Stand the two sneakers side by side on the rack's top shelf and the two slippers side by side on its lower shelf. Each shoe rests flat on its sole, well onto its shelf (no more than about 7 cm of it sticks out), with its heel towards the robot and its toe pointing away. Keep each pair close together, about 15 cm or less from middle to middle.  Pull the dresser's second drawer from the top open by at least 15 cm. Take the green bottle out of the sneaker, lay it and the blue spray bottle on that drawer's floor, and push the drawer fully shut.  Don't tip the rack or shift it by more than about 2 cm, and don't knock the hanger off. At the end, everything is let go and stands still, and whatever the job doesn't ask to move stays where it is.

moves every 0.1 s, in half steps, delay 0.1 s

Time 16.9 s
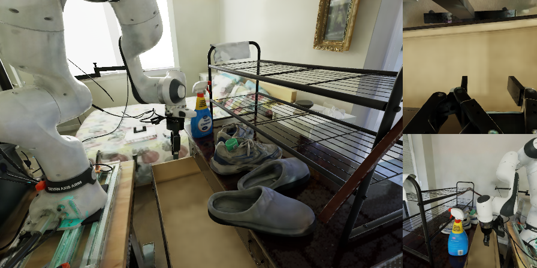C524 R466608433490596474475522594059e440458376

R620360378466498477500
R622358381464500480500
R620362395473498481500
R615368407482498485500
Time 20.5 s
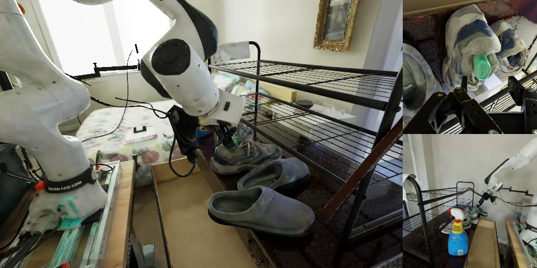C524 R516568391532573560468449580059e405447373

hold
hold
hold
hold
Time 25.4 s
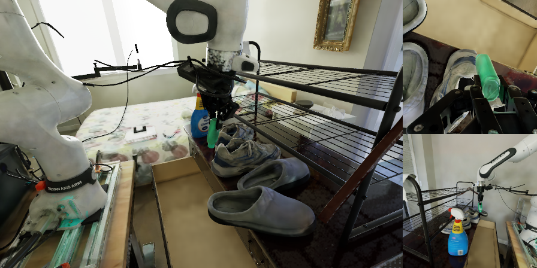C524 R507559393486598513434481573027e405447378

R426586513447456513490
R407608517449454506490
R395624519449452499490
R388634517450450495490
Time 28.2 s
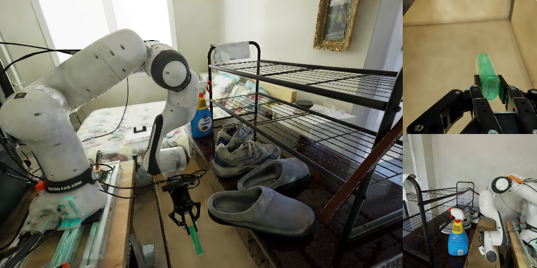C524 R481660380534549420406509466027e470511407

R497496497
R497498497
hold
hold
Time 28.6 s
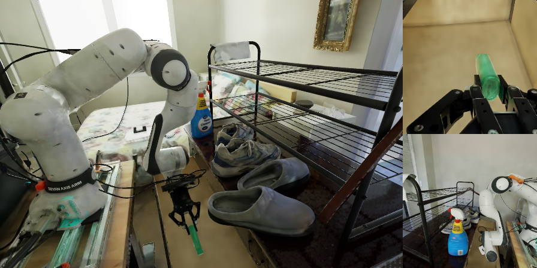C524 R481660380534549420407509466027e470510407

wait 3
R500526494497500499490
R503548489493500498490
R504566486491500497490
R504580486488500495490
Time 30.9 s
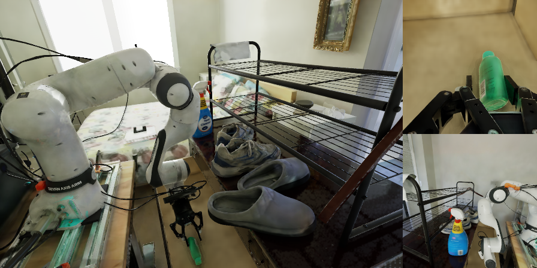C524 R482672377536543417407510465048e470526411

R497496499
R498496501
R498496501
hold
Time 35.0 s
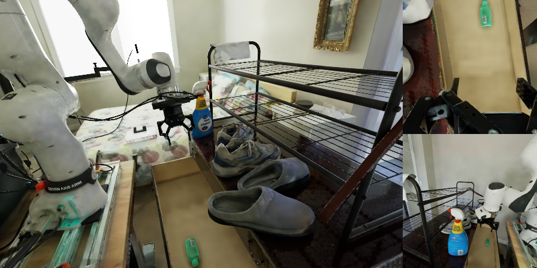C524 R473590431514596474402510484079e405448383

R549412596558494511500
R556416583563494513500
R558420576567494514500
R559422574569496514500
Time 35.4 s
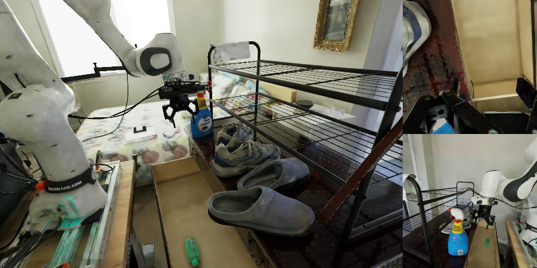C524 R479577445508600505401509488079e399447380

R558424578569494514500
R559424580569494514500
R560424582571494513500
R558426584571494513500
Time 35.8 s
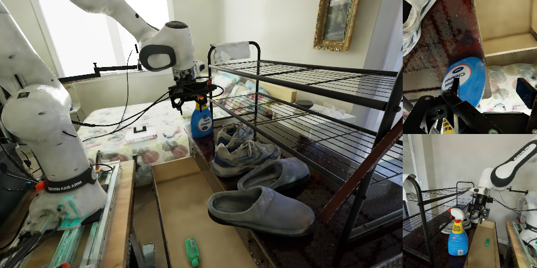C524 R486566454502591541400506493079e400447375

R561428586572492515500
R563430587571492513500
R552454565551492509500
R542478545528492504500
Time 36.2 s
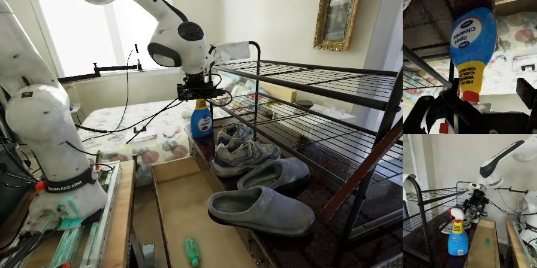C524 R492555464497571571400500495079e404447374

R526494529513492500500
R517498526506492498500
R513496521506492498500
R512496517504492499500
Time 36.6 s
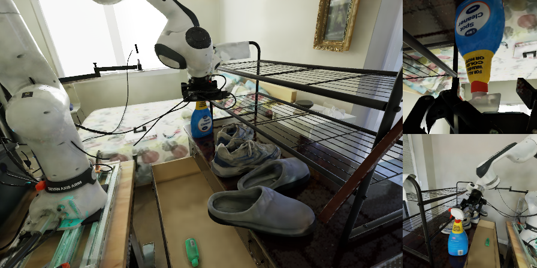C524 R495553467495565575400499495079e408447376

R512500513504494499500
R511504507
R508504504
hold
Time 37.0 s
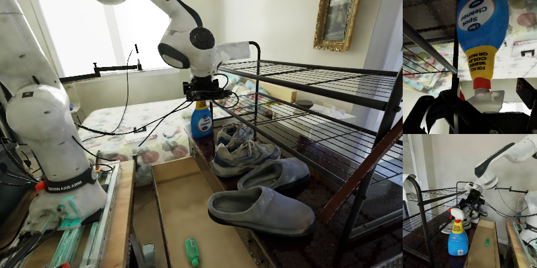C524 R496553469494564576400500492079e410447377

hold
R497498499
R495496497
R497498497
R497498497
R497498497
R497498497
R497498497
R497498497
R495498497
R495498497
R495498497
R495500497
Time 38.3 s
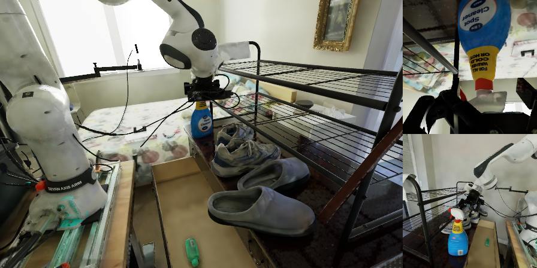C524 R497553469494564577400500491079e411448377

hold
hold
hold
hold
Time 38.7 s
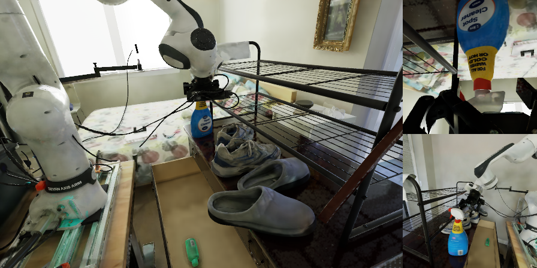C524 R496553469494564577400500492079e410447377

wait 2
R501516523
R498534545
R497552564
R501568575
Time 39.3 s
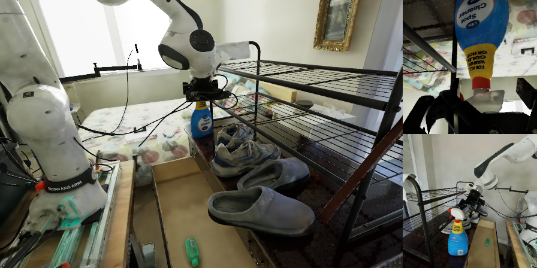C524 R495554471494563578400500492079e411448378

R507574580
R515572579
R519560567
R523550553
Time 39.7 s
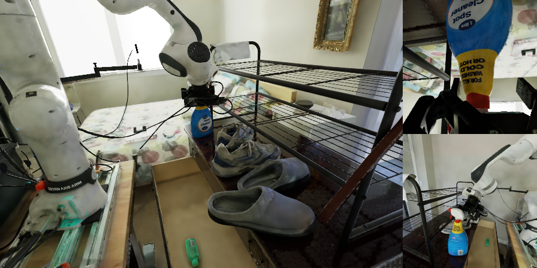C524 R492562481493563577400499492079e416449383

R524534536
R522522524
R520514517
R517510514
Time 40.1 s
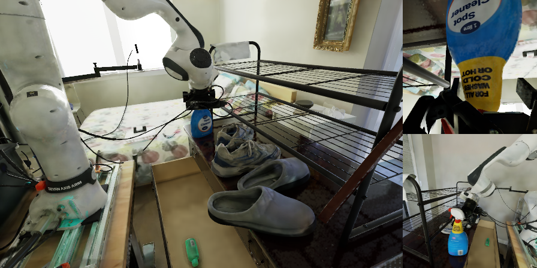C524 R493566485493564577400499491079e420451387

R516510512
R516510512
R512510511497500499460
R509510508497500499460
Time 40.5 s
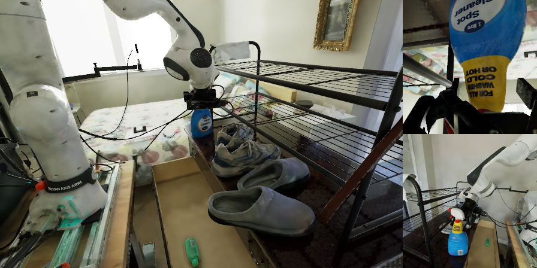C524 R494566486493564577400500492078e421451388

R506508505500500500460
R503504501500500500460
R499502498500500500460
R499502496500500500460
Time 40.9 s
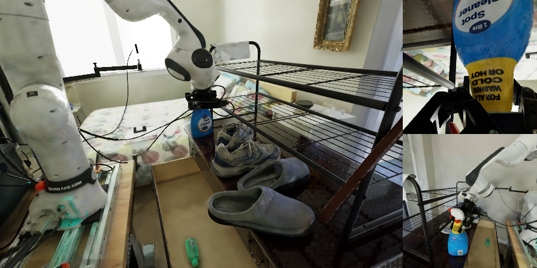C524 R495567487494564576400500492054e422452389

R499502496500500500460
R499502496500500500460
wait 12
R487470494
R476440491
R435434474485498499490
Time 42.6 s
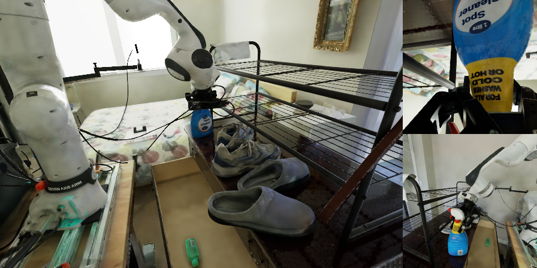C524 R495567487494564577400500492053e422451388

R396426458472496498490
R360426444457496497490
R336428435451496497490
R342448426448498494490
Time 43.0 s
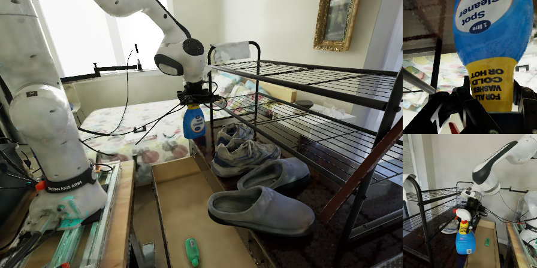C524 R483565482490575565401499487053e413449384

R359470421446500490490
R398508417446500488490
R431540417448502487490
R469576417448502487490
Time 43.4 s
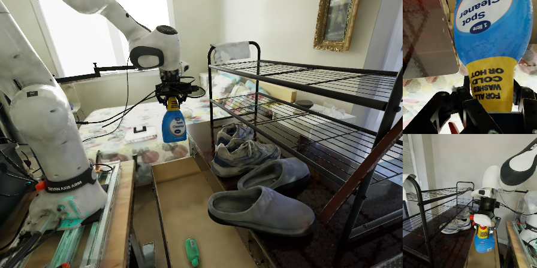C524 R461568472489591540402496481053e398447377

R498602421447502485490
R517618427449500485490
R524628438450500487490
R525612459460500487490
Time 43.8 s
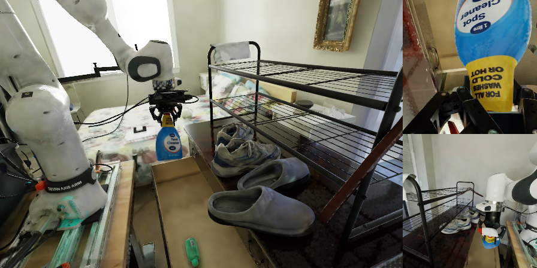C524 R457586457493599512403496478053e401447381

R526590475469502489490
R525572488475504489490
R527558493477504488490
R530554497479504486490
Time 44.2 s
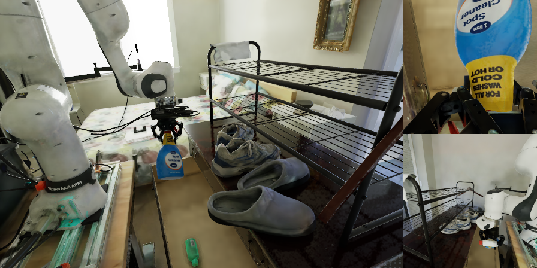C524 R456603449495600493403494475053e417451389

R534556493478504484490
R534560489477504482490
R534562487477504482490
R533590479471502476490
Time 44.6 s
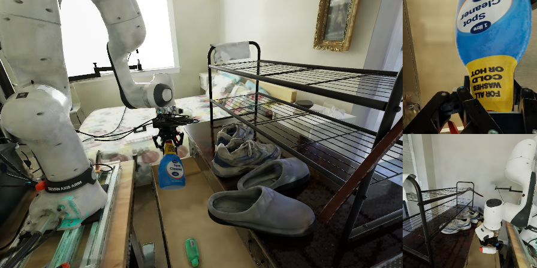C524 R457615445498599483403494474052e430456395

R535614472467502470490
R538636467464500465490
R540652466461500464490e543624648
R544658467462500460490e525642656
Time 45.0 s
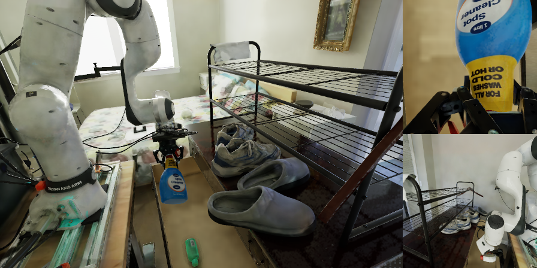C524 R457633439506595469404497473052e440468407

R551660469461498458490
R552608485473498462490
R552558500484498469490
R551510509492500475490
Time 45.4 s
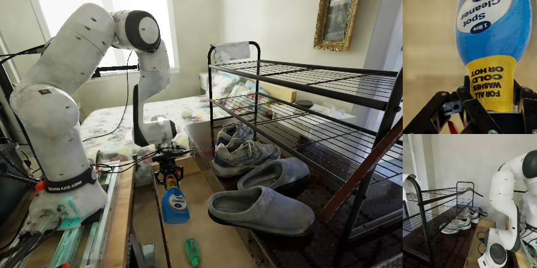C524 R456656433515588454404502472052e445487425

R553478508497500478490
R552464504497500478490
R547460502497500478490
R536464501496500482490
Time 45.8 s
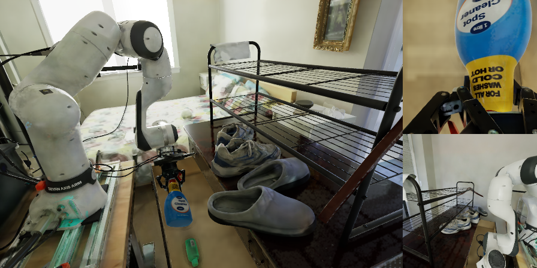C524 R459660434518586453404505472052e445492429

R520470502498500488490
R506480500500500494490
R496492495
R493500490
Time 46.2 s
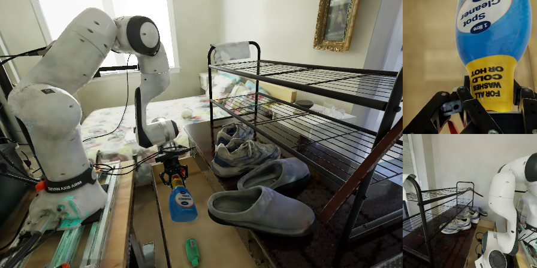C524 R463655435525585453405512471052e443490429

R494504489
R498504494
R500504500
R499504504
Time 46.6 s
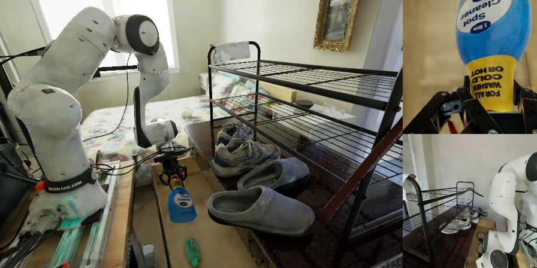C524 R463655433524584452405511472052e443489429

R500504506
R500504506
R499528509498500501490
R500552513494500500490
R499574515491500499490
R497594516487500498490
R494602514484500497490
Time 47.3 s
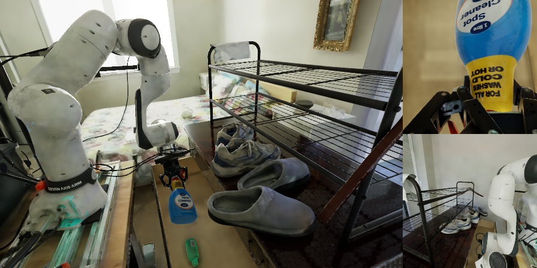C524 R463659434525584451405511471052e443493430

R492602515484502495490
R491588511486502496490
R490574507489504497490
R489554504493504498490
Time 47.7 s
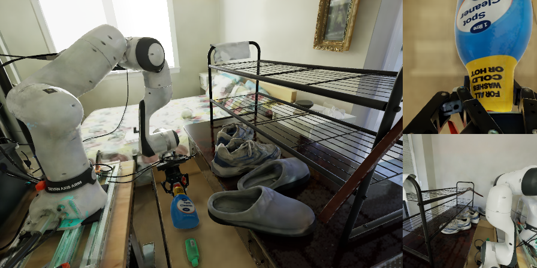C524 R464669436527580447406511469052e444504436

R488542502496506501490
R489532499496506501490
R489528497496506501490
R489528497496506501524
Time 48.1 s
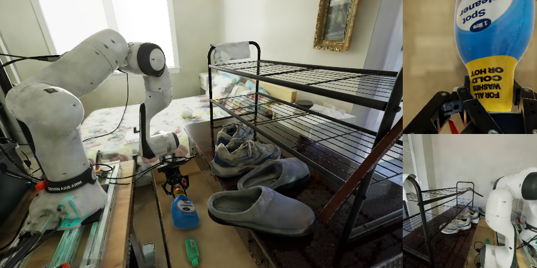C524 R464672437528579446406512468052e443508437

R486526496497506503524
R486526496499504503524
R486520496499502503516
R491514499499502503507
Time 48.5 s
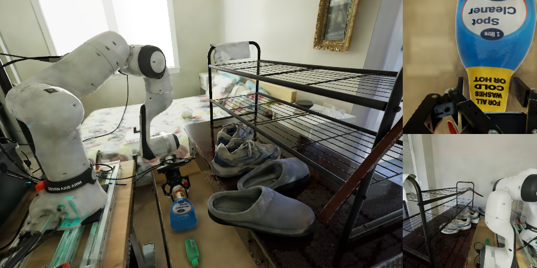C524 R463674436527579445405512470072e443510438

R494506502
R497502505
R499498504
hold
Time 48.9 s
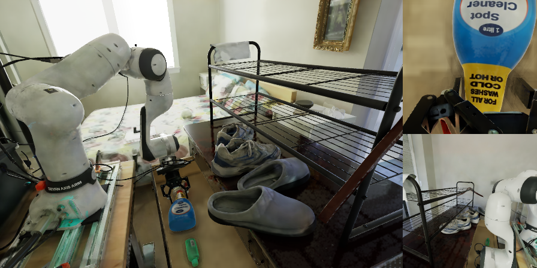C524 R462676436526579444405511471075e444512438

hold
R499496498
R499496498
hold
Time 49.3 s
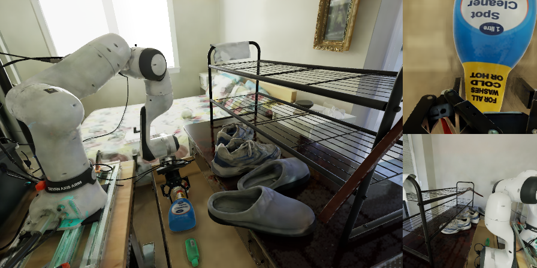C524 R462676437526579444405511471075e443511438

hold
hold
hold
hold
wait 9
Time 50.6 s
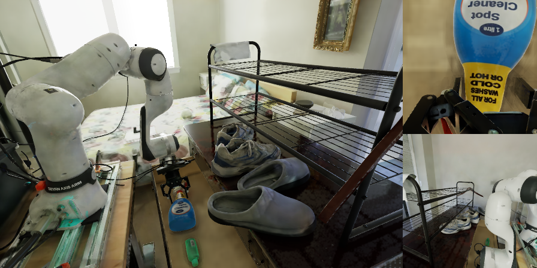C524 R462675436526579444405511471075e443511438

hold
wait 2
R493468519
R485434538
R471400566505498496489
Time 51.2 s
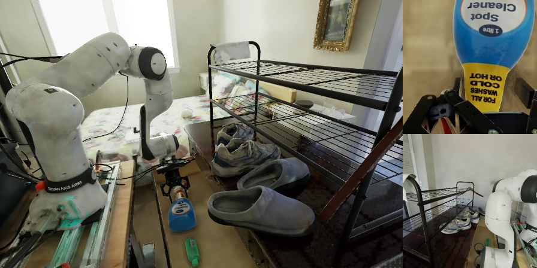C524 R462674437526579444405511471075e443509438

R462376584508498493489
R451364596512498486473
R442360600512498479482
R432370597515500474468
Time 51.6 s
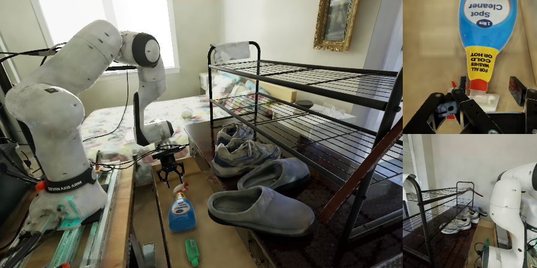C524 R456658450528580448405514471057e438497436

R425382593517502474478
R408416573517502474477
R396446556515504476487
R385472541515504476481
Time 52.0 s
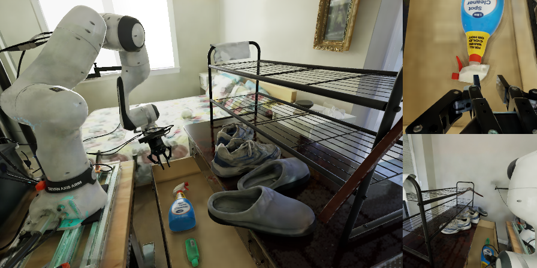C524 R444641465537580454408526471025e426486436

R378490533516506478489
R376496533516506478483
R377498535516506478490
R409520531513504481489
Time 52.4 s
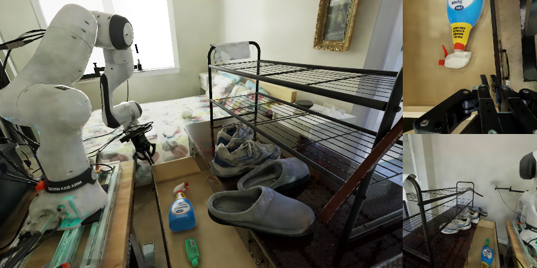C524 R425638469545579459411536473006e416484438

R440542530510504486500
R477572526508506491500
R499594523505506494500e484582547
R516600524505506494500e490586547
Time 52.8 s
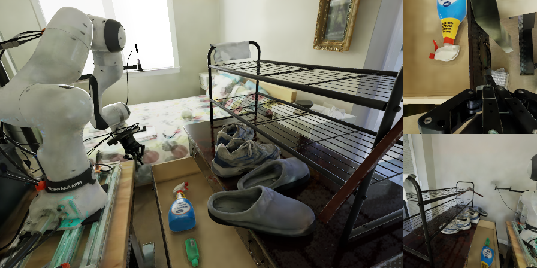C524 R414640470549578461413542474000e409486441

R522600529507504496500
R524578534507502496500
R529554537509500495500
R534536540509500495500
